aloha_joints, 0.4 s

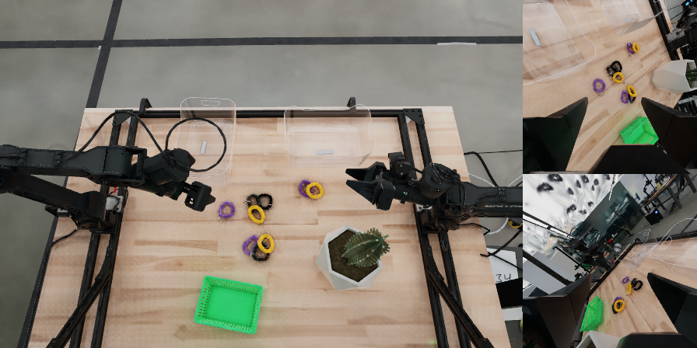R joints -9 26 1 24 5 46, 58 -202 206, 25 97 0, 67 -17 -72, 80. L joints 4 67 52 -42 -4 -58, 28 168 181, 11 -54 -83, -49 -76 43, 80. Camera -298 -3 1024, 41 2 -91, 0 -100 -2
[0.071, 1.171, 0.900, -0.730, -0.077, -1.010, 1.00, -0.157, 0.449, 0.013, 0.420, 0.087, 0.797, 1.00]

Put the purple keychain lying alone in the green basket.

[-0.065, 1.541, 1.184, -0.988, -0.129, -1.056, 1.00, -0.157, 0.449, 0.013, 0.420, 0.087, 0.797, 1.00]
